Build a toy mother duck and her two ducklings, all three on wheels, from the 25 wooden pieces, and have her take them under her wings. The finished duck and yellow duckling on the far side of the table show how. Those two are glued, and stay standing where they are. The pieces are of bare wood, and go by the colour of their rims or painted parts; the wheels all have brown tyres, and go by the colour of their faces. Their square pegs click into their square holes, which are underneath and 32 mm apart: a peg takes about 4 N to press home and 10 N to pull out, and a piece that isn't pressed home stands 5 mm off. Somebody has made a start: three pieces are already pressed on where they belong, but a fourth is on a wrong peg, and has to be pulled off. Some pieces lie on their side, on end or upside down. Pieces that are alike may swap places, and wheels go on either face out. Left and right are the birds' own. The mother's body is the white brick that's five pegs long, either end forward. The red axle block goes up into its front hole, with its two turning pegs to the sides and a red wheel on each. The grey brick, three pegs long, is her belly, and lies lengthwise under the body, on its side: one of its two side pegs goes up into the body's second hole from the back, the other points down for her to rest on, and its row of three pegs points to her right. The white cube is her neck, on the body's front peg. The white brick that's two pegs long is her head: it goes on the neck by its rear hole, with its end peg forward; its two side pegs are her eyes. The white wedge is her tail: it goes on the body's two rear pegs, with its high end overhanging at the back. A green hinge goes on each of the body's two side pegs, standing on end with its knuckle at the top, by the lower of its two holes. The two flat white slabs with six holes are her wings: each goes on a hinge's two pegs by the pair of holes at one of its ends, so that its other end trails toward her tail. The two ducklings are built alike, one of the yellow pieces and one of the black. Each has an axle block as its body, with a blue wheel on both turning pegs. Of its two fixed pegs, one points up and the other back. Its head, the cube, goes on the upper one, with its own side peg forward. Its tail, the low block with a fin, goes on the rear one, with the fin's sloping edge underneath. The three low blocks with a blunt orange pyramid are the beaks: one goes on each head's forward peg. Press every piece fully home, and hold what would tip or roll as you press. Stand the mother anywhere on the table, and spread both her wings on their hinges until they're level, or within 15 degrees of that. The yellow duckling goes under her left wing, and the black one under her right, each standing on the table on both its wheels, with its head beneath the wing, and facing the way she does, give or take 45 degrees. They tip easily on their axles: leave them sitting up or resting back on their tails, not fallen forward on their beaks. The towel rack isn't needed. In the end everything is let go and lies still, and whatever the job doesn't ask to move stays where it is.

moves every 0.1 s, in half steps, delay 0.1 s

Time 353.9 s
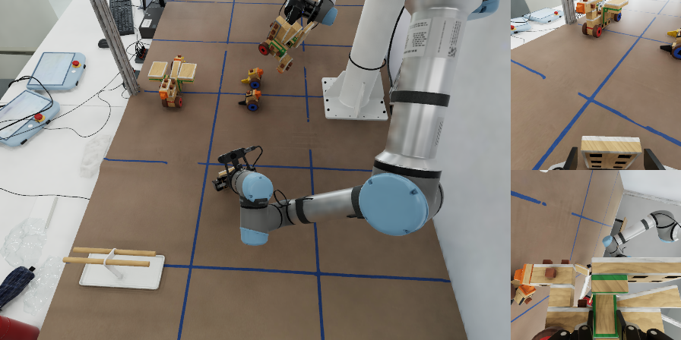C555 R527683534471526408526409467031 L474735409468571563589500545077

R475500515493506438490 L520446457499484488500
R469500518490508424490 L522434451497468474500
R465500520490508416490 L514440465494440456500
R463502522490510410490 L507450480491420442500
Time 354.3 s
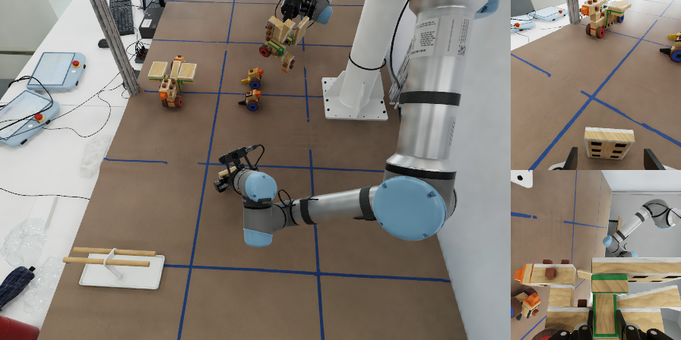C555 R524683535476529407504405469031 L477729405468572561587496550077

R463502522489510406490 L498466498491404436500
R463502524489510404490 L493478512489392432500
R463500524487510405490 L487486521487386437500
R463500524487510405490 L485490525485382439500
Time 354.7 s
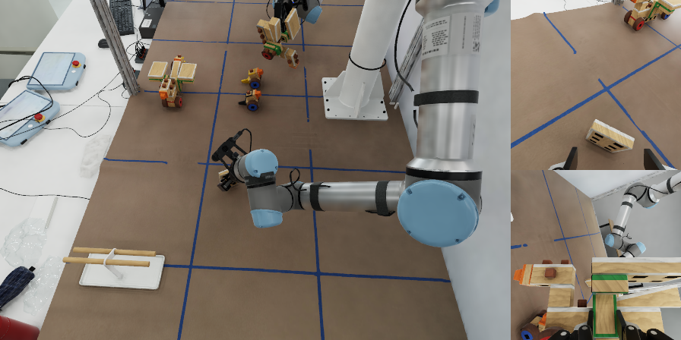C555 R520683538484532407466409474031 L476725404468583546560480578077

R463500524487510405490 L485494529483378443500
R463500524489510404490 L485496529479376447500
R461500524489510404490 L486496533478374453500
R461498524489510404490 L486496533474374457500
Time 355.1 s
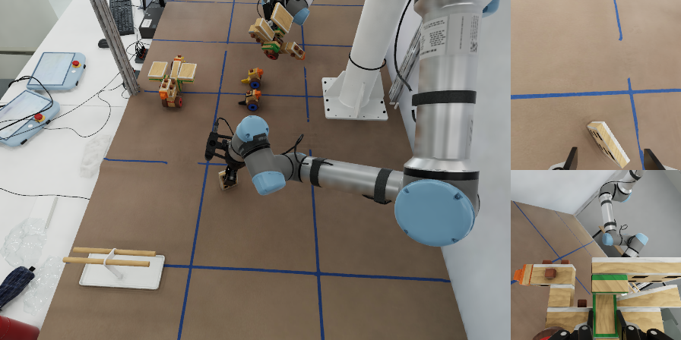C555 R516683540493532405433429481031 L474724407473593524509477597077

R461498524489510404490 L486494533470372465500
R461498522489510404490 L486494533468372469500
R461498522489510404490 L486494535463372476500
R463498522489510404490 L486494535461372480500
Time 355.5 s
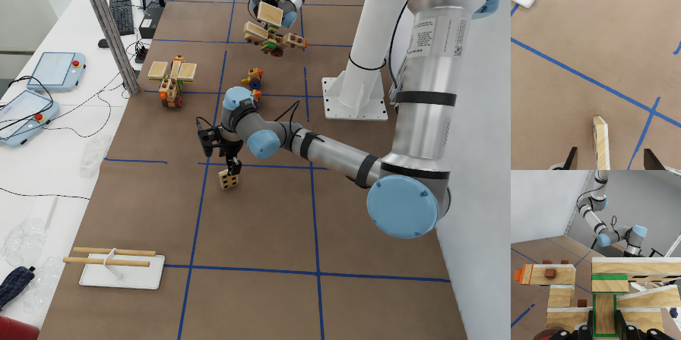C555 R512683543502528404409460487031 L472724411482598501455491589077

R461498524489510404490 L486492535455372486500
R461498524487510406490 L486492537451374490500
R461498524487510406490 L486492535446376497500
R461498524487510405490 L486492537442378501500
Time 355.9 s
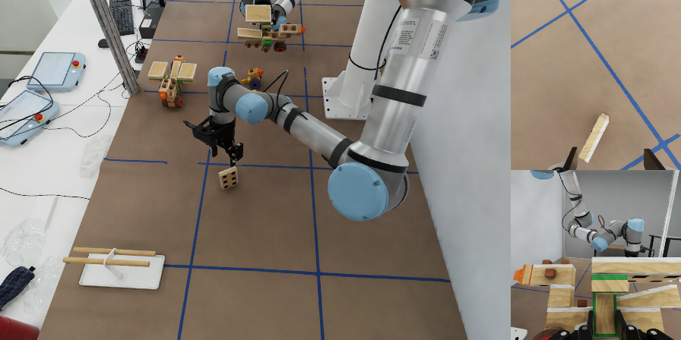C555 R508683546508521403400498492031 L470724415496597477416509553077

R461498522487510406490 L486492537436380505500
R461498522489510406490 L486492537432382509500
R465498520490508416490 L488498533427388514500
R467496518490508424490 L491502528423392518500
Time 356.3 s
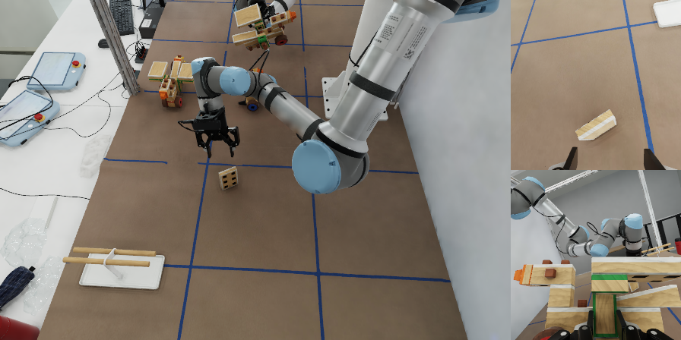C555 R504683548511513401407537495031 L469723418513588455401515502077

R475496515493506442490 L499514512435414515500
R479496511494504456490 L506524498447436513500
R484498509497504472490 L508524492466460510500
R488498505497502484490 L507522488480478505500
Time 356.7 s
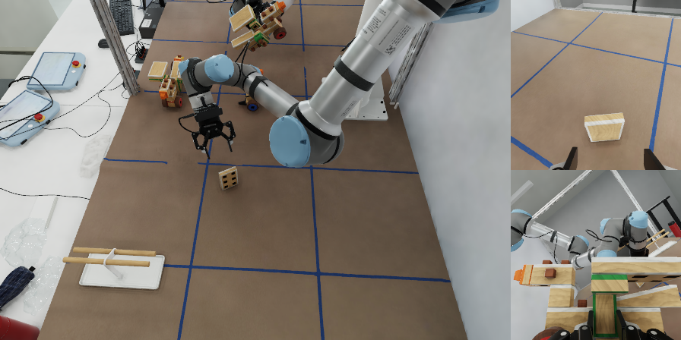C555 R501683550511507401420560495031 L468725420528574440408504462077

R492498502500502492490 L506516492490488502500
R494498502 L504510496494494502500
R494498502 L502506500
R494498500
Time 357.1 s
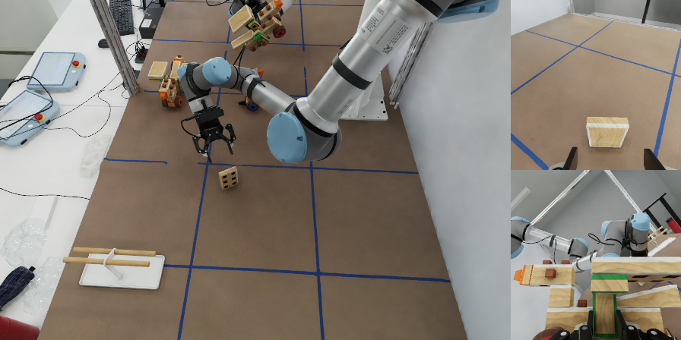C555 R500683550511506401423564495031 L469727419532571437411500455077

R496498500
hold
hold
hold
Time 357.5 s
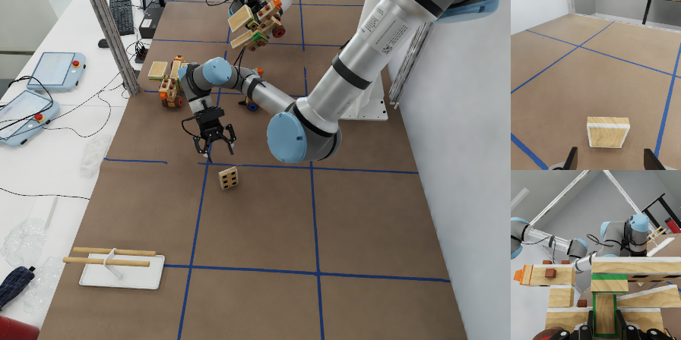C555 R500683550510506401423564496031 L469727419532571437411500455077

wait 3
L502506494
L505512488
L513526475
L518538463
L522544459
